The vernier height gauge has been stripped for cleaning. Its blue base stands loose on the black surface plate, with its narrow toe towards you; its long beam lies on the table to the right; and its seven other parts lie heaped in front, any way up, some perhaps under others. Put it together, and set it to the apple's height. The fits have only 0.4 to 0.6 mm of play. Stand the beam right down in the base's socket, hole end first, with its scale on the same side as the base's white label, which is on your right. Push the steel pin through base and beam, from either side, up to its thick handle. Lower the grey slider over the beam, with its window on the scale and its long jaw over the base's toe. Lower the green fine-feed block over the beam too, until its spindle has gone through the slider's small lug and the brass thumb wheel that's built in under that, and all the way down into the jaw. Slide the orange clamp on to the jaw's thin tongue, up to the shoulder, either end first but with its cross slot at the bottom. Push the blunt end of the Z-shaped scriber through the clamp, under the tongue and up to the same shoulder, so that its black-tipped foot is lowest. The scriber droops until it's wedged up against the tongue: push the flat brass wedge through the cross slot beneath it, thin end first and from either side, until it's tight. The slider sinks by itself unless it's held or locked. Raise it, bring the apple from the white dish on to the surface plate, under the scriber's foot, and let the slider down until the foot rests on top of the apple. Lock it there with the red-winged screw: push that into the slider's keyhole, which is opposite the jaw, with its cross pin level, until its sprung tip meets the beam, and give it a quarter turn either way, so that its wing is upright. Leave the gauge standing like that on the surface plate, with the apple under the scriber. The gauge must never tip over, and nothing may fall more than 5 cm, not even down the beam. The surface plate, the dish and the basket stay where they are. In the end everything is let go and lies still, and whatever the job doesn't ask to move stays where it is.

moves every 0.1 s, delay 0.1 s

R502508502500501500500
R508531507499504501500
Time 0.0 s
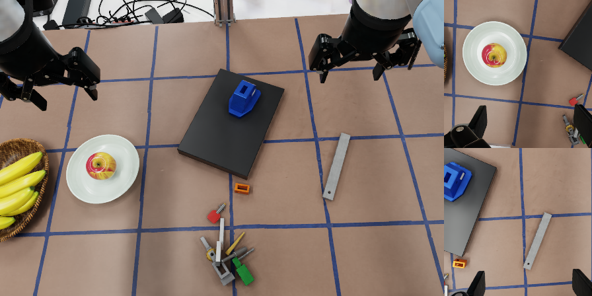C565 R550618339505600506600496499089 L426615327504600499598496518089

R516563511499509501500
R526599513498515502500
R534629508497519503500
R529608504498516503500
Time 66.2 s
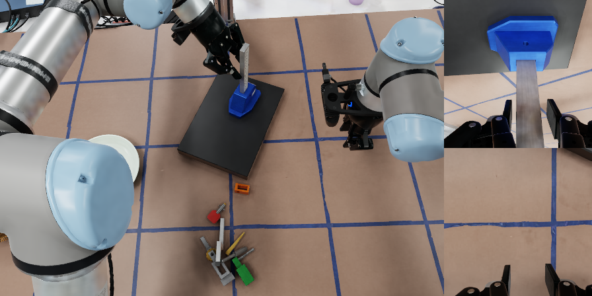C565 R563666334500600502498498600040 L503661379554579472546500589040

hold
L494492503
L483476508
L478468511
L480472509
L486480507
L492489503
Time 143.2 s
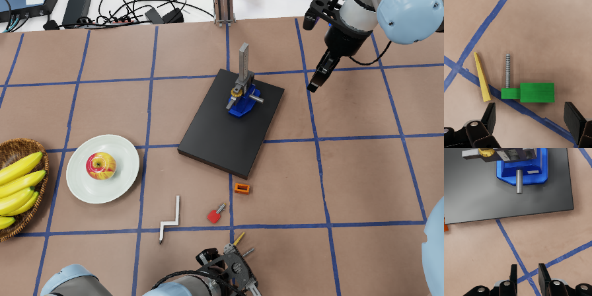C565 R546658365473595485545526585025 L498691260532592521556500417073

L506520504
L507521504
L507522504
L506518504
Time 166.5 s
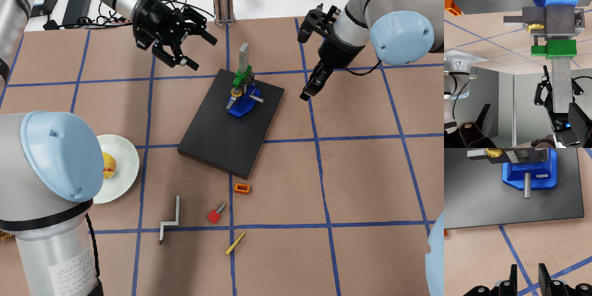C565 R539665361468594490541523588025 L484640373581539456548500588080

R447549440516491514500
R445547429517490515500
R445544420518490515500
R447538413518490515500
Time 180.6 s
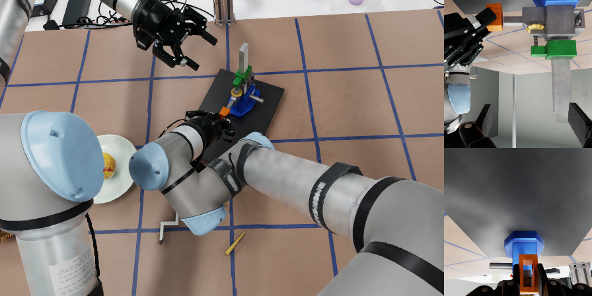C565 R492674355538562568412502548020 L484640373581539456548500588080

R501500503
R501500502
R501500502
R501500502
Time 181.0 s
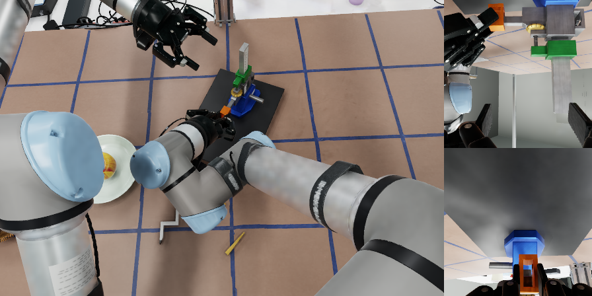C565 R492674356538562568412502548020 L484640373581539456548500588080

R501500502
R501500502
hold
hold
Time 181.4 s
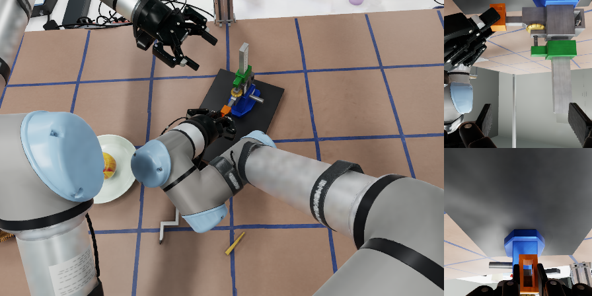C565 R492674357538562568412502548020 L484640373581539456548500588080

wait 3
R501500502
R502500504
R503500506
R504500507
R504500507
R504500507
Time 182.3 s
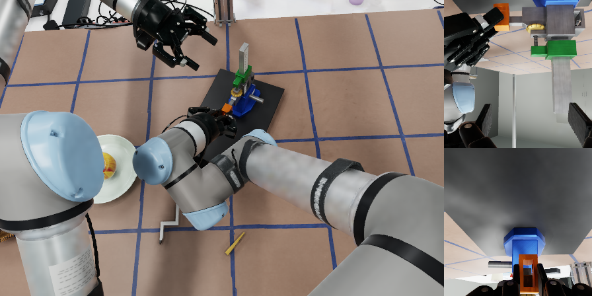C565 R493674358538562568412502548020 L484640373581539456548500588080

R504500506
R503500505
R502500504
R502500504
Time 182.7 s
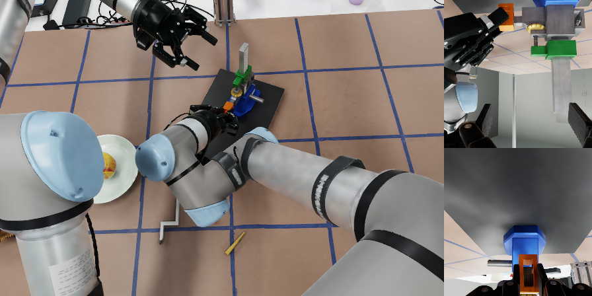C565 R494674360538562568412502548020 L484640373581539456548500588080

R502500504
R502500504
R502500504
R502500504
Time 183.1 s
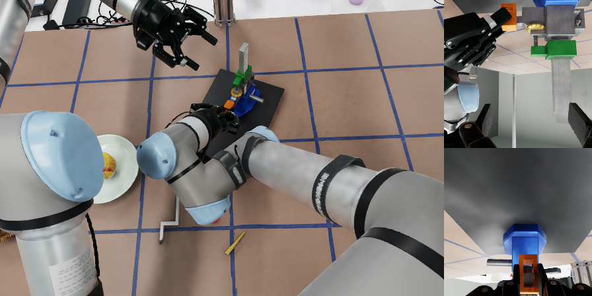C565 R494674360538562568412502548020 L484640373581539456548500588080

R502500503
R502500503
R502500503
R502500503
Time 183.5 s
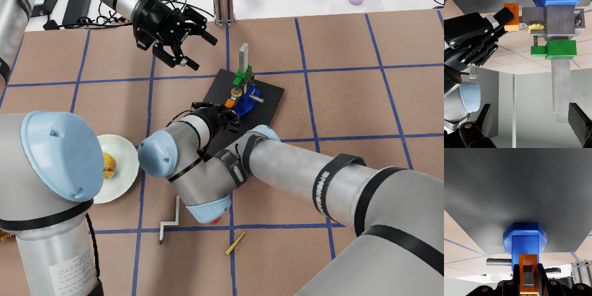C565 R495674361538562568412502548020 L484640373581539456548500588080

R502500503
R502500503
R502500503
R501500502
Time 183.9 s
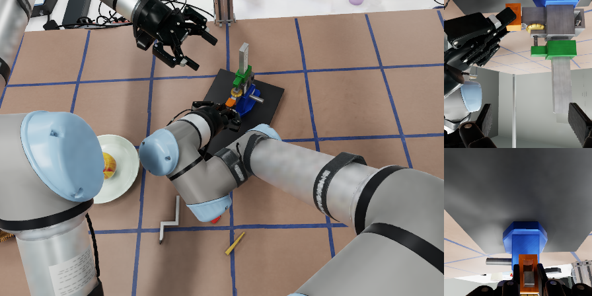C565 R495674362538562568412502548020 L484640373581539456548500588080

hold
hold
hold
R500500500501500500514
R500500500501500500514
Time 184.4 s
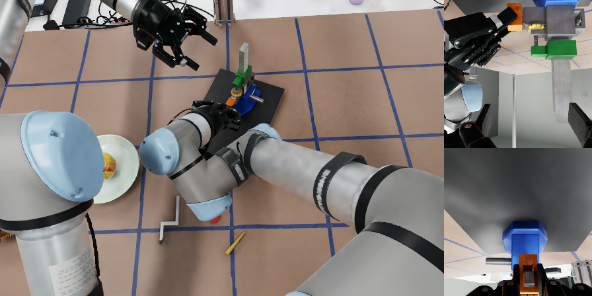C565 R495674362538562568412502548020 L484640373581539456548500588080

R500500500500500500514
R501500500500500500514
R500500499500500500511
hold
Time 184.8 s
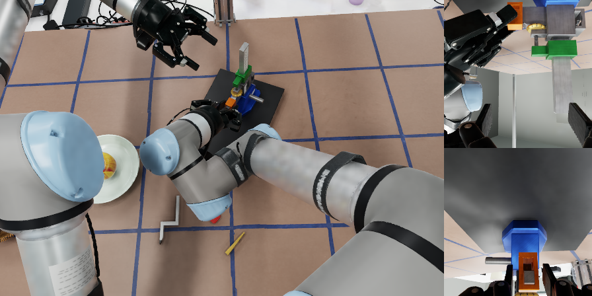C565 R496674363538562569412501548034 L484640373581539456548500588080

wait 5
R495492493
R487480479
R484473472
R486476475
R490483482
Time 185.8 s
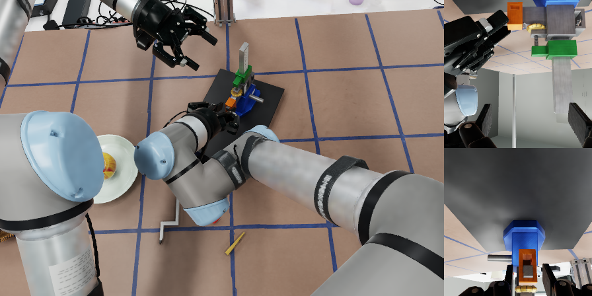C565 R493671359538562569412501548034 L484640373581539456548500588080

R495490490
R498495495
R499497498
hold
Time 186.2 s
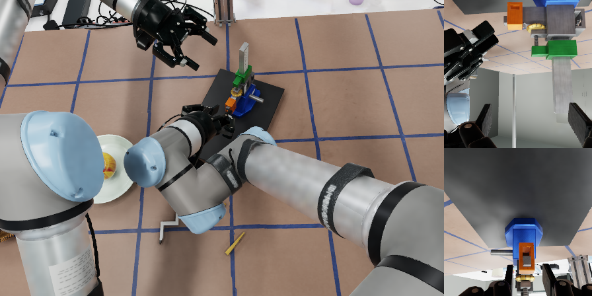C565 R491668355538562569412501548034 L484640373581539456548500588080

R501501502
R501502502
R501502503
R501502502
R501502502
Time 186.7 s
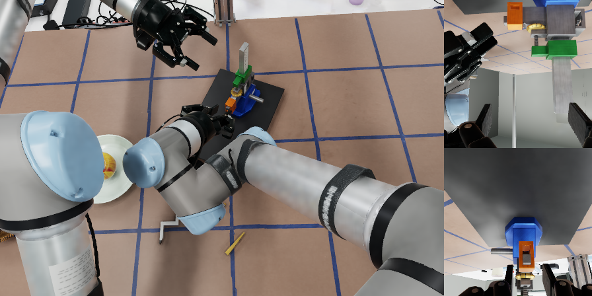C565 R491667355538562569412501548034 L484640373581539456548500588080

R500502501
hold
hold
hold
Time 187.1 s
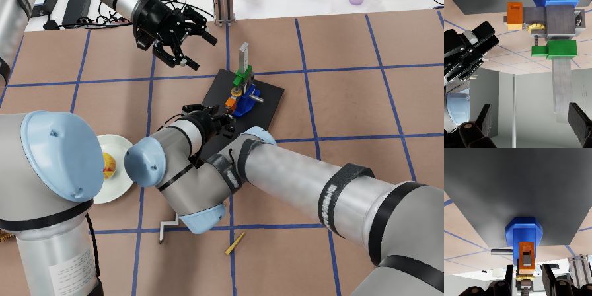C565 R492668355538562569412501548034 L484640373581539456548500588080

hold
R500502496499500501500
R499507485495500504500
R498514468490500509500
R498522446483500514500
R498528421477501520500
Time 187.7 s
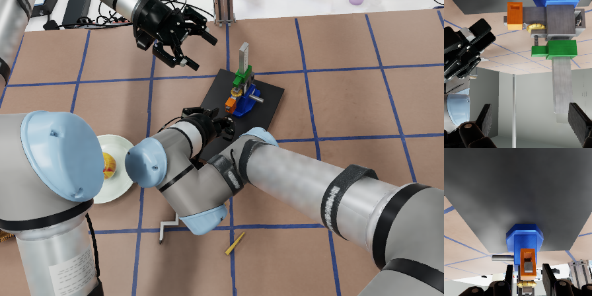C565 R491670351535567565412500548034 L484640373581539456548500588080

R499534396471503524500
R501536374466505526500
R502528396472505521500
R504526384470507521500
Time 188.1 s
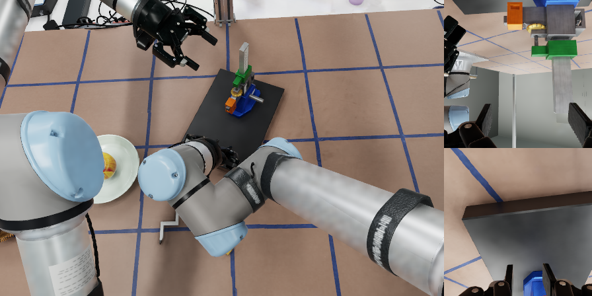C565 R491678330524584549413496549034 L484640373581539456548500588080

R505522376469509520500
R507520366467511520500
R506514393474510515500
R506511398475510514500
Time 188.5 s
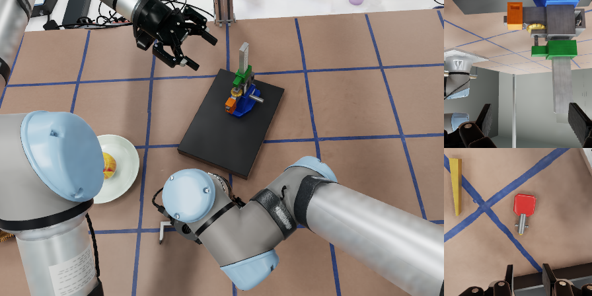C565 R492684302511596524417495556034 L484640373581539456548500588080

R506507411478510511500
R505505428482508509500
R504502449487506506500
R503501469492504504500
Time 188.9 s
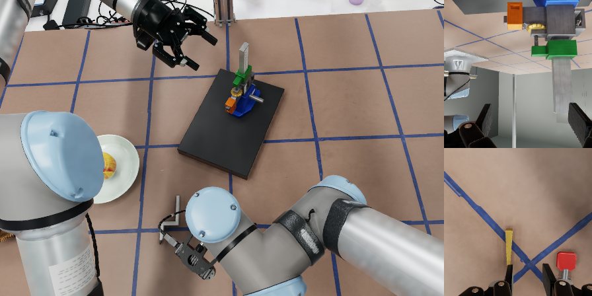C565 R493686280502600505423499563034 L484640373581539456548500588080

R502500483496502502500
R501500491
R501500496
R501500497
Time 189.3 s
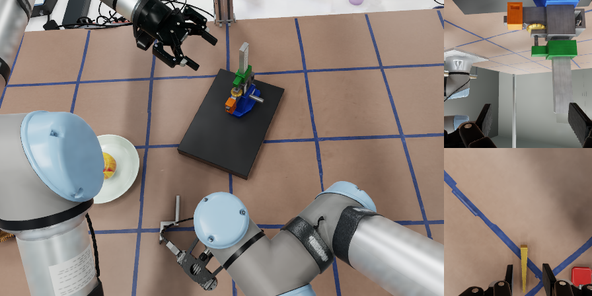C565 R494686275500600500424500565034 L484640373581539456548500588080

hold
hold
hold
hold
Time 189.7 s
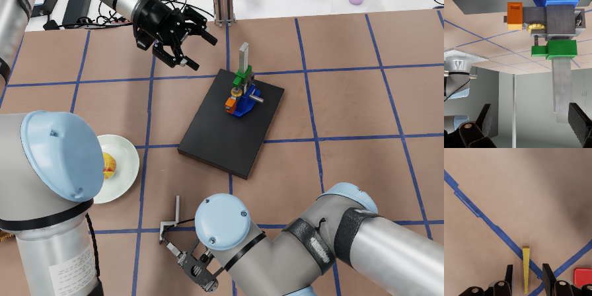C565 R494686274500600500424500565034 L484640373581539456548500588080

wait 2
R499506501500500500494
R499512501500500500494
R500517501500500500494
R500522500
R500524500
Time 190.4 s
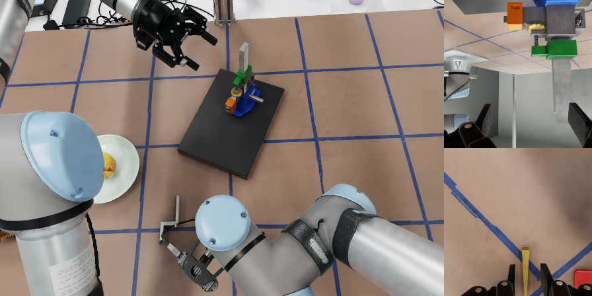C565 R494688274500600500424500565029 L484640373581539456548500588080

R500525500
R501525500
R501525500
R501521500
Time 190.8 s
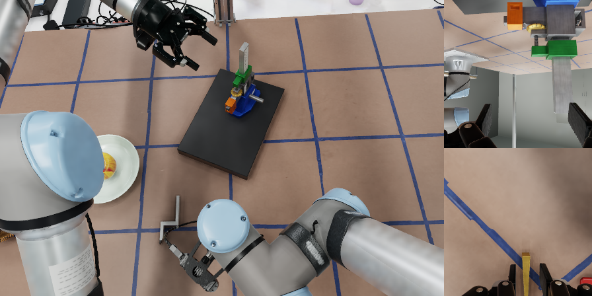C565 R494694274500600500424500565028 L484640373581539456548500588080

R501517500
R501512500
R501509500
R501508500
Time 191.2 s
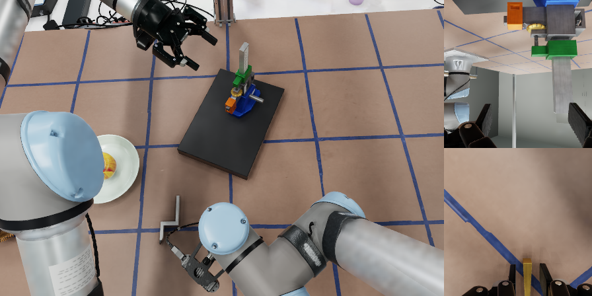C565 R494698274499600500424500565028 L484640373581539456548500588080

R501507500
R501507500
R501505501
R501504501
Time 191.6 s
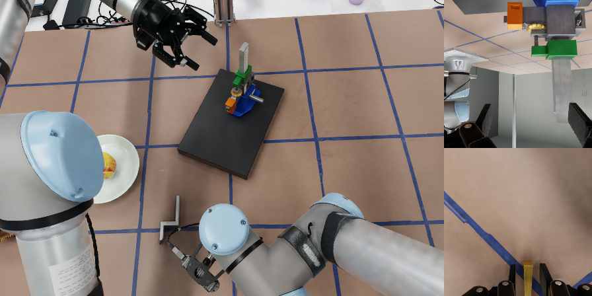C565 R494699274499600500424500565028 L484640373581539456548500588080

R501503501500500499472
R501502500500500499472
R501502500500500499472
hold
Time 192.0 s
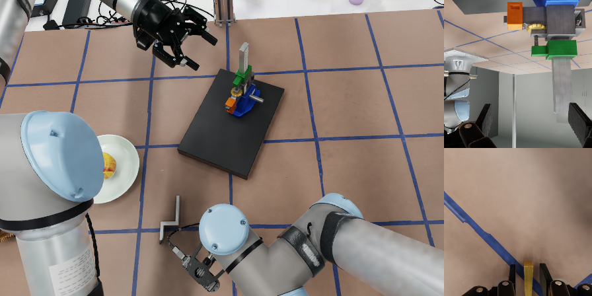C565 R494700274500600500424500565014 L484640373581539456548500588080

R500500500500500500486
R499500500500500500491
R500500500500500500491
R500500500500500500491
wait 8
R500494500
R500488500
R500482500
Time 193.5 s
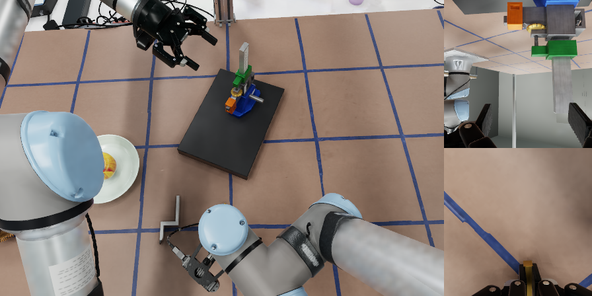C565 R494700274501600500424501565009 L484640373581539456548500588080

R499476501
R499474501
R499473500
R499477500
